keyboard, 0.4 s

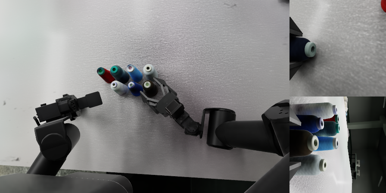R -97 642 141, -69 13 71, 72 2 70, 62. L -407 672 79, -29 94 16, 25 24 -94, 43. Camera 698, -17 97 16, 98 17 0

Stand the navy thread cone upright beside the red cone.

R> d3 r6 s3 L> r5 x43
